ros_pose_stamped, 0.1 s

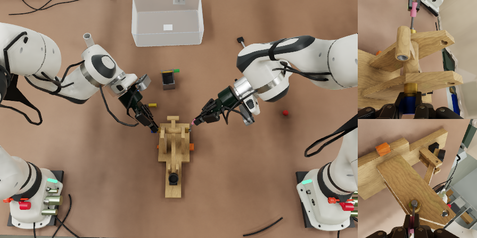R 203 -69 187, -36 77 -52, -82 1 58, 9. L 185 86 162, -62 -59 -53, -66 3 75, 20. Camera -239 -15 1154, 42 1 -91, 0 -100 -1
right_pose: {position: {x: 0.2029, y: -0.0693, z: 0.1874}, orientation: {x: -0.516, y: 0.702, z: 0.481, w: 0.096}}
right_gripper: {position: 0.0089}
left_pose: {position: {x: 0.1855, y: 0.0860, z: 0.1622}, orientation: {x: 0.693, y: -0.531, z: -0.077, w: 0.481}}
left_gripper: {position: 0.0199}

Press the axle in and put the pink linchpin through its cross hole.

right_pose: {position: {x: 0.2042, y: -0.0620, z: 0.1888}, orientation: {x: -0.548, y: 0.711, z: 0.438, w: 0.052}}
right_gripper: {position: 0.0000}
left_pose: {position: {x: 0.1882, y: 0.0854, z: 0.1610}, orientation: {x: 0.682, y: -0.498, z: -0.120, w: 0.522}}
left_gripper: {position: 0.0000}
